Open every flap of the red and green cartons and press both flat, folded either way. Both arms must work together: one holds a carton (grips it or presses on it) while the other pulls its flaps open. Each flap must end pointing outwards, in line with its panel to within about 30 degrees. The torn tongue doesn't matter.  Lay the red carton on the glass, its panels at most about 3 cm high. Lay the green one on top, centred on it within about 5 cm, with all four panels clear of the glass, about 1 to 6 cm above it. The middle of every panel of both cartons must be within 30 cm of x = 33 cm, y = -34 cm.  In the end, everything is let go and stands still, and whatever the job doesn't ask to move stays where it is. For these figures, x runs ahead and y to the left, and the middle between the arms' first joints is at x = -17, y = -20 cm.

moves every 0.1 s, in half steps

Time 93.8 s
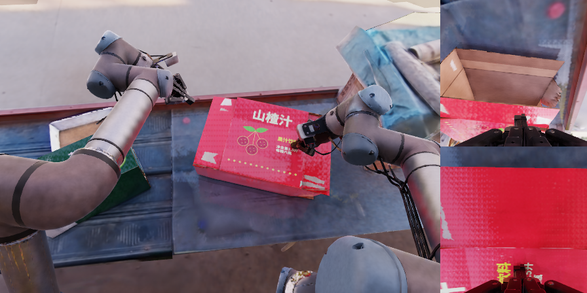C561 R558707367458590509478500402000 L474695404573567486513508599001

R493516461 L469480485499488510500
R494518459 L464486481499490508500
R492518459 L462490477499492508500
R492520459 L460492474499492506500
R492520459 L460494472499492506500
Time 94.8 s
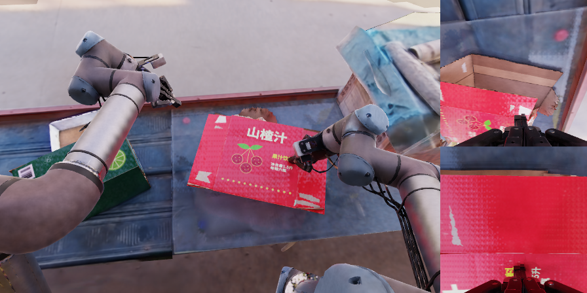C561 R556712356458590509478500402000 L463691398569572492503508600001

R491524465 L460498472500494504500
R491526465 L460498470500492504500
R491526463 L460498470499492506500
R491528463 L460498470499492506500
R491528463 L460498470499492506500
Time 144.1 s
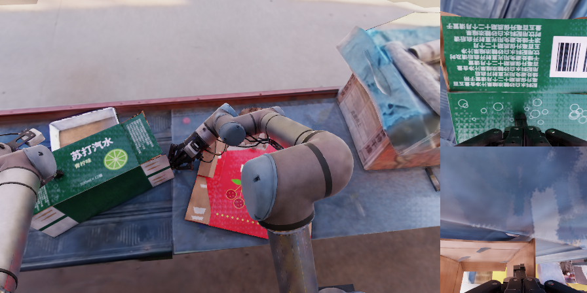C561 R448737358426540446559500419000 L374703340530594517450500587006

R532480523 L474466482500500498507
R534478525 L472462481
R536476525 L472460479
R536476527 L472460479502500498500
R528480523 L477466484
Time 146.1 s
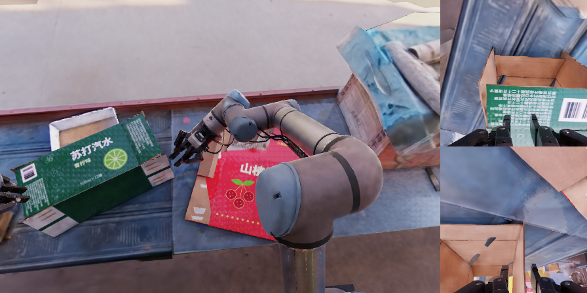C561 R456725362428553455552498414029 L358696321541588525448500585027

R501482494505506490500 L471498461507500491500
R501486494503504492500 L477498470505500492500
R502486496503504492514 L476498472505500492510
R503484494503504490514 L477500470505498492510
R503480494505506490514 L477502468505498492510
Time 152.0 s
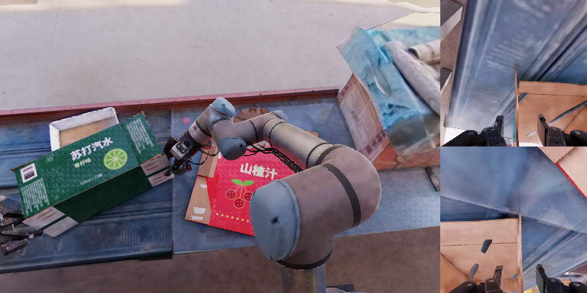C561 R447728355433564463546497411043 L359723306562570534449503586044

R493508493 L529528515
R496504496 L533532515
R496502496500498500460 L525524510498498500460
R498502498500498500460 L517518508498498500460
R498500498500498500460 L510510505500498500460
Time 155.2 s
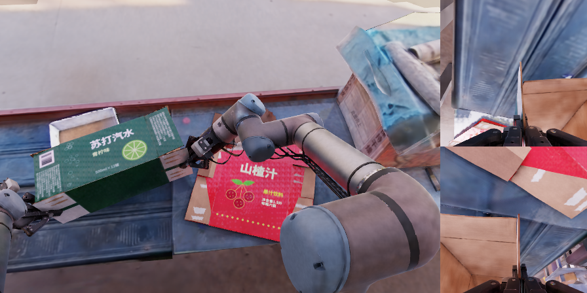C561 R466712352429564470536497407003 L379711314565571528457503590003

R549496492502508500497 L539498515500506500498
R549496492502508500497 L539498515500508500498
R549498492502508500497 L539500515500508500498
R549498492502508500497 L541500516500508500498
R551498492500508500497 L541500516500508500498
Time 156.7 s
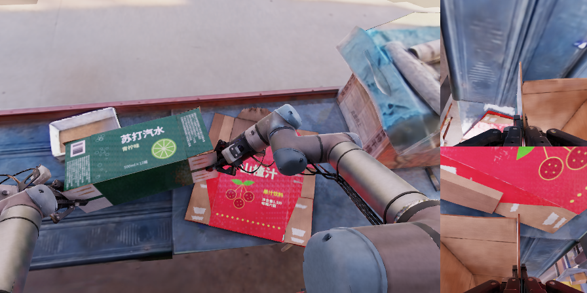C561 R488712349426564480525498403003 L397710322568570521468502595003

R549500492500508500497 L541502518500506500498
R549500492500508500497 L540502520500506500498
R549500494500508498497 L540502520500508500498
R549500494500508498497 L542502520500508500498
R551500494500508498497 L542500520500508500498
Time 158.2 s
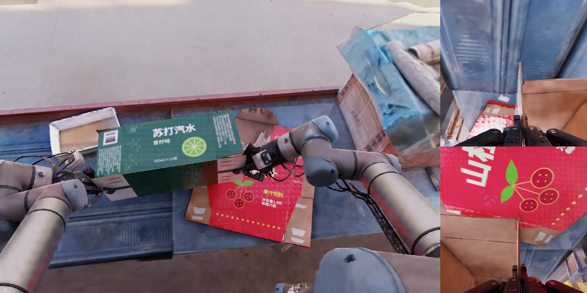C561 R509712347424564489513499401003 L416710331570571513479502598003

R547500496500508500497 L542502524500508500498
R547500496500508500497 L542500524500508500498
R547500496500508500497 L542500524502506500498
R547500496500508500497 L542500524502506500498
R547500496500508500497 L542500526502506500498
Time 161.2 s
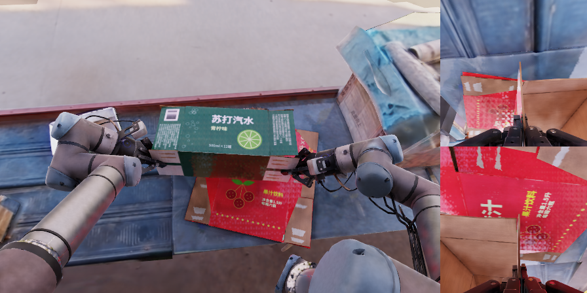C561 R548712346424564508489500401003 L453710353571571499502500600003

R540500502502508500497 L542500528500508500498
R540498503502508500497 L544500528500508500498
R538498503502508500497 L542502528500508500498
R538500501500508500497 L540502526500506500498
R536500501500506500497 L540502526500506500498
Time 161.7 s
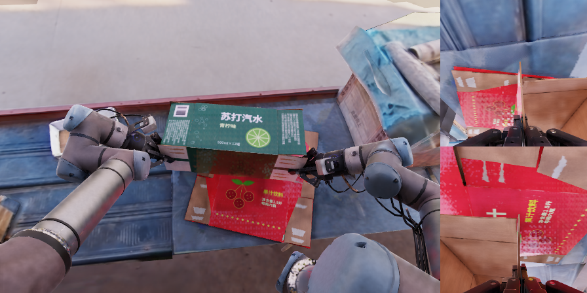C561 R554711347424564512485501401003 L460710357571571496506499600003

R536500501500506500497 L540502528500506500498
R538500501500506500497 L542502528500506500498
R538500503500508500497 L542502530500506500498
R540500503500508500497 L544502528500506500498
R540500503500508500497 L544502528500506500498
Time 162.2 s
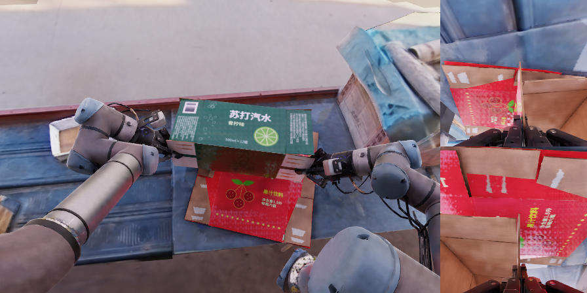C561 R560712347425564515481501402003 L466710361571571494509499600003

R538500503500506500497 L542502528500506500498
R536500505500506500497 L542502528500508500498
R536500505500506500497 L540502528500508500498
R536500505500508500497 L542502528500508500498
R536500505500508500497 L542502528500508500498
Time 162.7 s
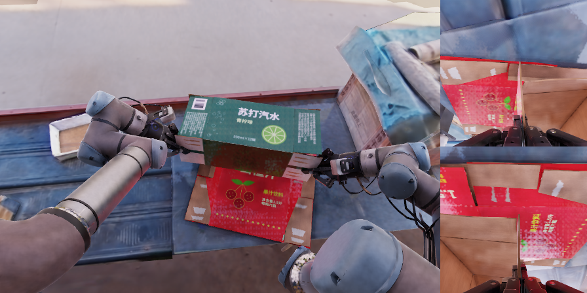C561 R565712348425564517478501402003 L472710365570571492513499599003

R538500505502508500497 L542504528500506500498
R538500505502508500497 L542504528500506500498
R538500505502506500497 L544504528500506500498
R536500505500506500497 L540504526500506500498
R534508505 L538512525
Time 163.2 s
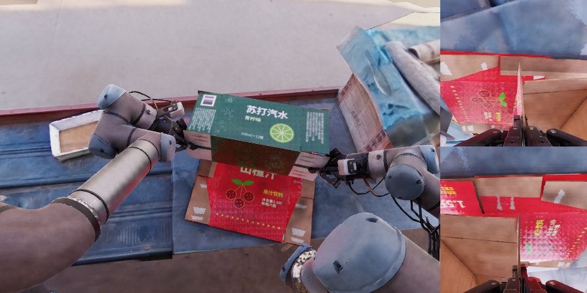C561 R571712349426564521474501403003 L478710369570571489516499599003

R530516505500506500497 L536518523500506500498
R528524502 L534526521
R528526504500506498497 L532528521
R524528502 L530530521500504500498
R522528502500506500497 L528528519
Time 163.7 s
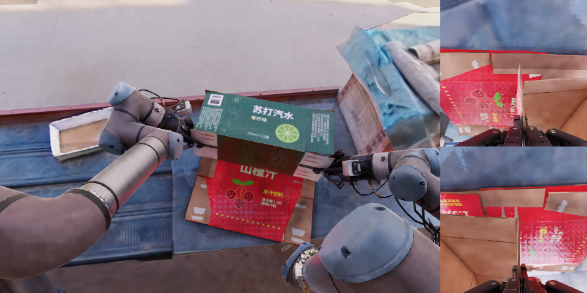C561 R575715349427564523472501404003 L483714372570571488519499598003

R520526502 L525528518500504500498
R518524502 L523526516
R516522501 L521522514500504500498
R514518501 L517520512
R510518501 L513520509
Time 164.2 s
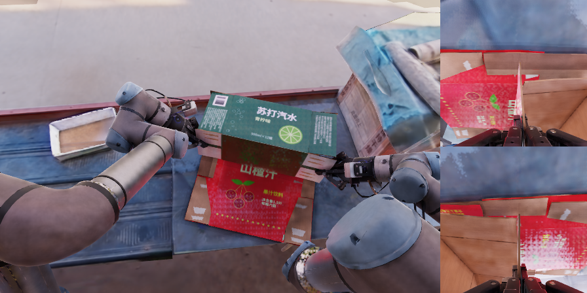C561 R578718350427564524470501405003 L486717374569571486520499598003

R506520499 L510520505
R504520498 L506520505
R502520498 L504520502
R500518498 L502518502
R500516498 L500518500
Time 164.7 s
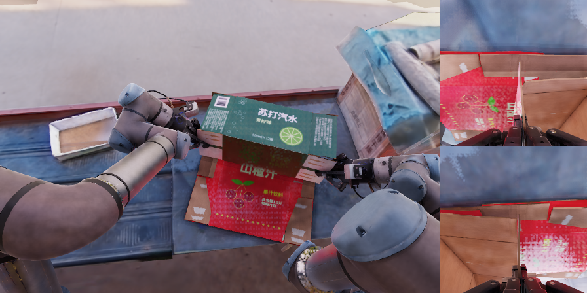C561 R578721350427564524470501405003 L487719375569571486521499598003

R498516500 L500518500
R500514500 L500516500
R500512500 L500516500
R498512500 L500514500
R498510498 L500514500
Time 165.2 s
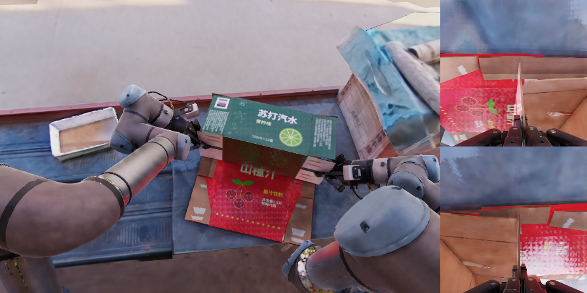C561 R579723350427564524470501405003 L487721375569571486521499598003

R498510498 L500514498
R498510498 L500514498
R498510498 L500512498
R498510498 L500512498
R498510500 L500512500
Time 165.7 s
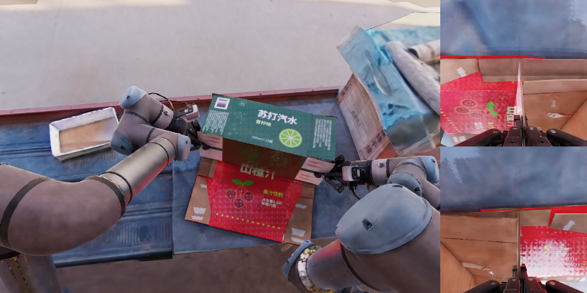C561 R578724350427564524470502405003 L487723375569571486521498598003

R498510500 L500512500
R498510500 L500512500
R498508500 L500512500
R498506498 L500510500
R498504498 L500510498
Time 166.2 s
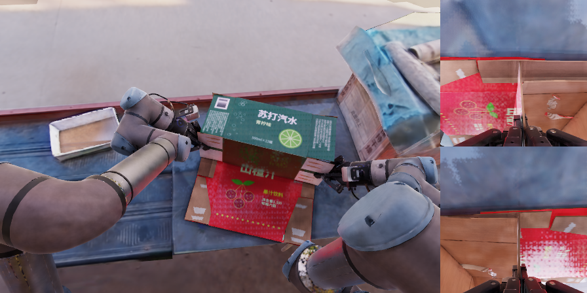C561 R579725350427564524470502405003 L487724375569571486521498598003

L500508498
L500506498
L500506498
L500504498
L500504500
hold
R500500500500502500534 L500504500500500500535
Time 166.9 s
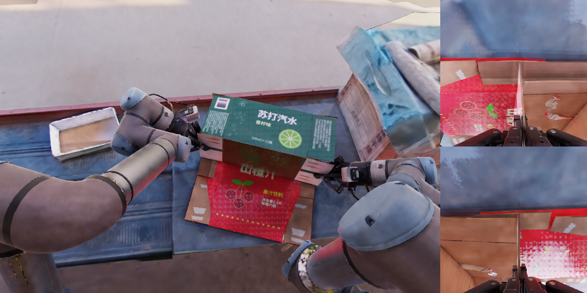C561 R578725350427564524470501405003 L487724375569571486521498598003

R500500500500502500534 L500504500500500500535
R500500500500502500534 L500504500500500500535
R500500500500502500534 L500502500500500500535
R500500500500500500518 L500504498500500500522
R500498500 L500504498500500500507
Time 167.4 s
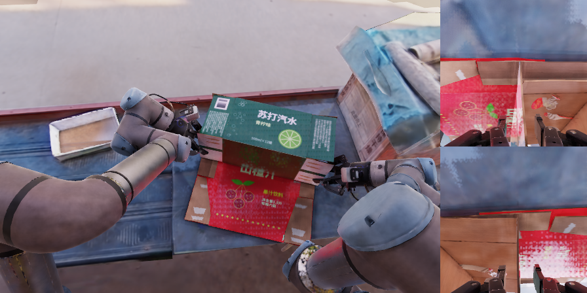C561 R578726350427564524469501405037 L487724375569571486521498598038

hold
hold
hold
hold
hold
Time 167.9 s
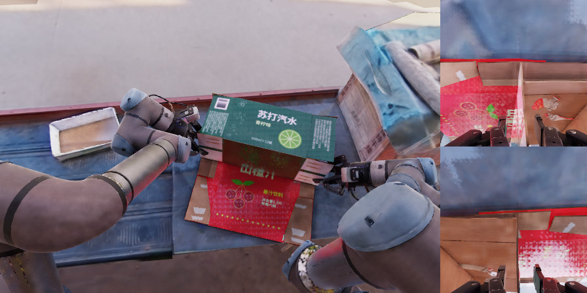C561 R578725350427564524469501405037 L487725375569571486521498598037

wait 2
R525480492 L475474506
R548460484 L451448510
R570440476 L428424516
R585426471 L412406520
R570428476500500496490 L428428524500504498487
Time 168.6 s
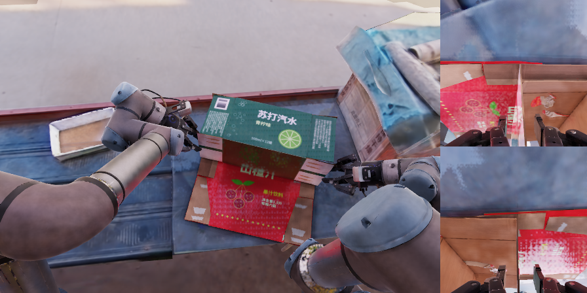C561 R585719347427564524470501405037 L480718376569571486521499598037

R550432484499500494490 L447452528500508498487
R531440493497500490490 L467478531498512498487
R516446499495500490490 L481496534498516498490
R510448503495500488500 L489508535498516498500
R506450505495500488500 L493512536498518498500
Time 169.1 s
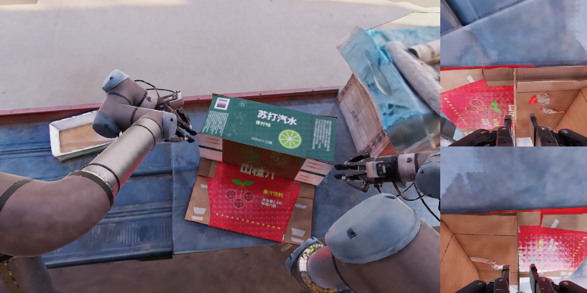C561 R590710346430568523470501405027 L475714380569570481527499596024

R504450504495500488500 L495514536498518498500
R502452504495498488500 L495516536498518498500
R501452506495498488491 L497518534498516498490
R501452506495498488491 L499518532498514498490
R501452506495498488491 L501518532498512498490
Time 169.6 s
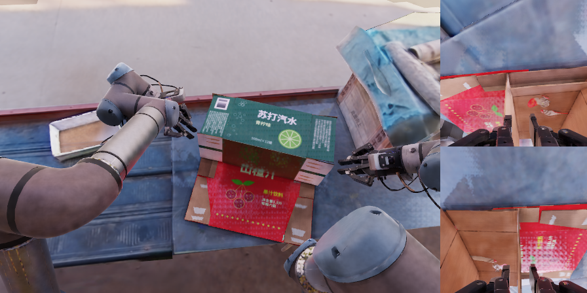C561 R591703347435573520471501404023 L474717385568569474535500594020

R499452506495498488490 L503520530498512498490
R499452506495498488500 L505520531498510498500
R499452508493500487500 L505520531498510498500
R499450508493500485500 L505520531500510498500
R499458506495500488500 L506516527500510498500
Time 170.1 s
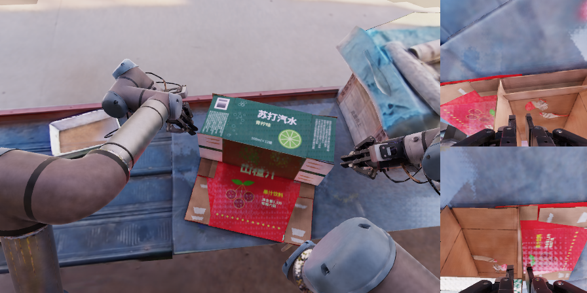C561 R591696348440578518472500404017 L475720390567568470541501591014

R495468510495500488492 L510518525500508498494
R489478515495500486492 L514522525500508498494
R484486521495500484492 L518526528500506498494
R480490524495500484490 L522528528
R478492526496500482500 L523530530500506498500
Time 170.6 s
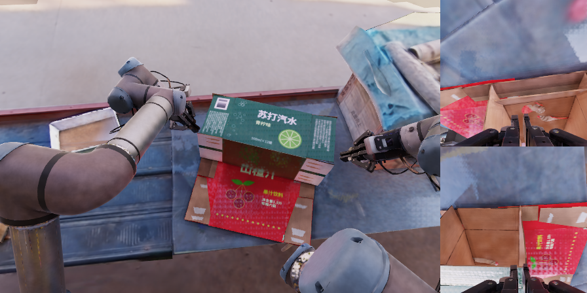C561 R589692350446583515472500404009 L477724394566568468544500590008

R482494521495500486500 L520524524
R480496522495500486492 L520524524500504500492
R480498522495500486493 L520524524500504500492
R478500526495500484493 L522526526500504500492
R475502528496500482493 L524528528498506498492
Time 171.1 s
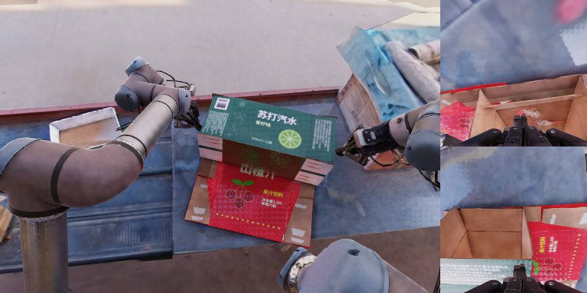C561 R586691354453587513472499404001 L480728397566567466546500589001

R473502528496500482500 L523530530
R478502524495500486500 L520524524
R482514521497500490500 L515516517
R486524519499500494500 L509510511
R488534519 L505504507
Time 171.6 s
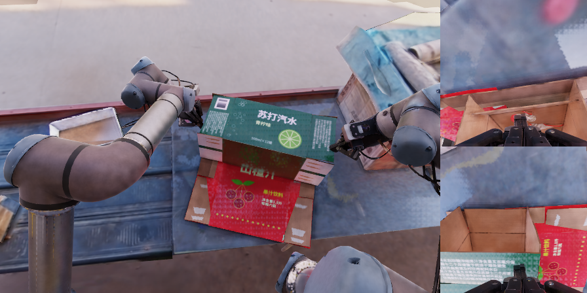C561 R583692357459590512472500404000 L483731400566567464547501588001

R488542517 L502502504
R488548517
R489546515
R482532519
R476518520
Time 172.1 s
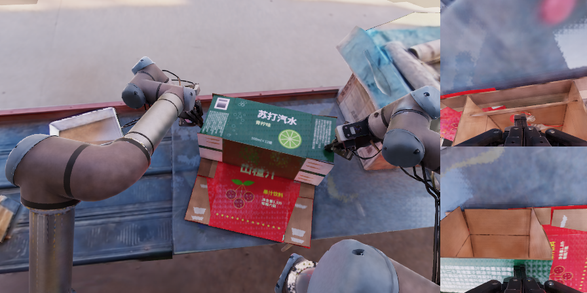C561 R581698360460591512472500404000 L483731401566566464548500588001

R468506523
R464496525
R462490527
R462488527
R460486527
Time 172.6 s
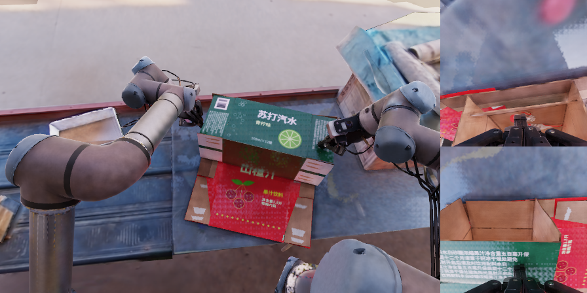C561 R576697363460591511472500404000 L483731401566566464548500588001

R468488523
R466492521
R464494521
R460498523
R458498522
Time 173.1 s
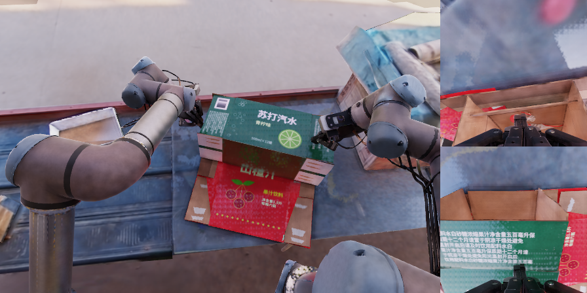C561 R571696367460591511472500404000 L483731401566566464548500588001

R456500524
R456500524
R462500521
R462500521
R462500521
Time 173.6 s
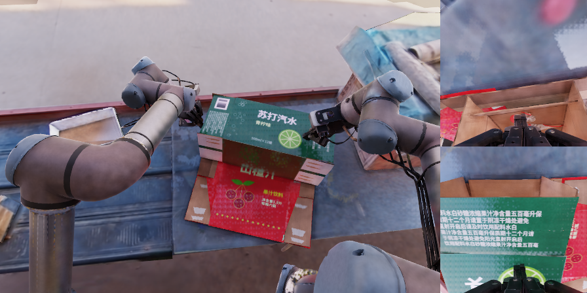C561 R565696370460591511472500404000 L483731401566566464548501588001

R458500520
R456500522
R456498522
R456498524
R462500521
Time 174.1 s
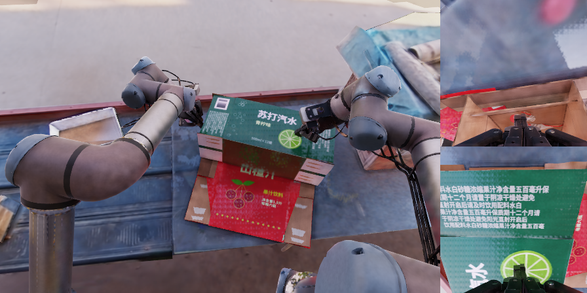C561 R559696373460591511472500404000 L483731401566566464548500588001

R462500521
R460500521
R458500522
R456500522
R456500522
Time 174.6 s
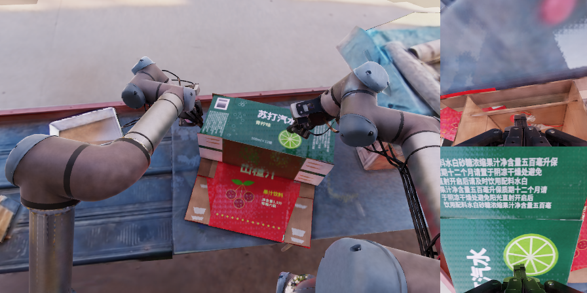C561 R553695376460591511472500404000 L483731401566566464548500588001

R456500522
R462500521
R462500521
R462500521
R460500521
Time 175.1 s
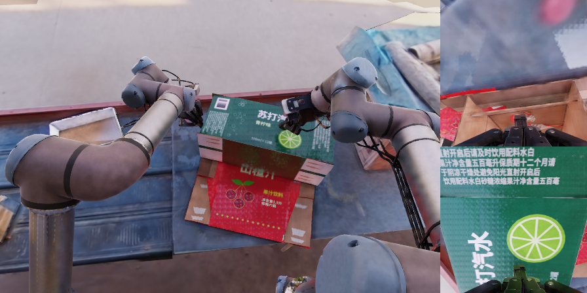C561 R547695379459591511472500404000 L483731401566566464548500588001

R460500521
R462500521
R464500519
R466500517
R471500515
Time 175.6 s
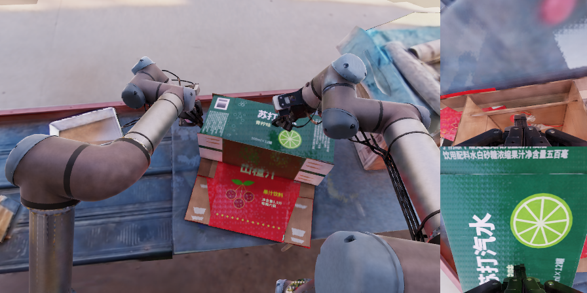C561 R541695382459591512472500404000 L483731401566566464548500588001

R477500512
R485506509
R492512505
R496518504
R498520502
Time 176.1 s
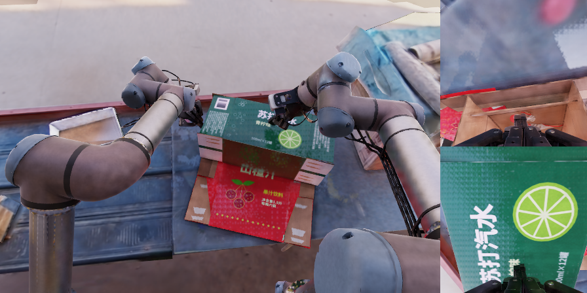C561 R539695383459591512472500404000 L483731401566566464548500588001

R498522500
R498522498
R498520498
R500518498
R500518498
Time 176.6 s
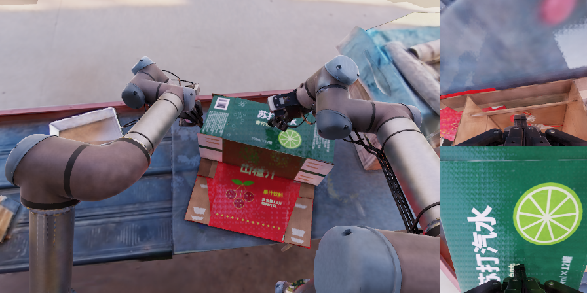C561 R539698384459591512472500404000 L483731401566566464548500588001

R500516498
R500514498
R500514498
R500514498
R500514498
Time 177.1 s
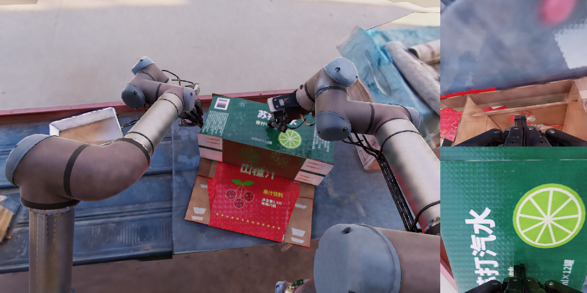C561 R539699383459591512472500404000 L483731401566566464548500588001

R500514500
R500514500
R500512500
R500512498
R500512498
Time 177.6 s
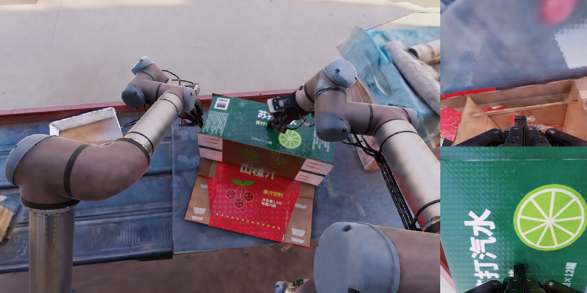C561 R539700384459591512472500404000 L483731401566566464548500588001

R500514498
R500514496
R500512496
R500510496
R500510496
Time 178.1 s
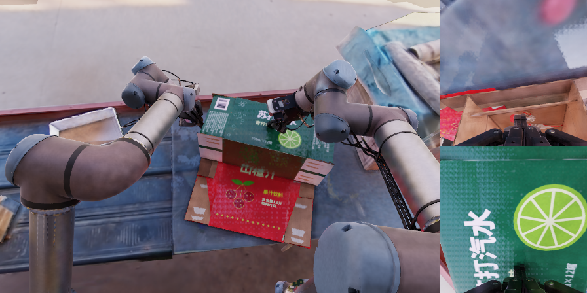C561 R539701384460591512472501404000 L483731401566566464548500588001

R500510496
R500508496
R498508496
R500508496
R500508496
R500508496 L508508495
R500508496 L517516491
R500508496 L523524488500498500500
R500508496 L529530485500496500500
R500508496 L531534485
R498508496 L531534485500494500500
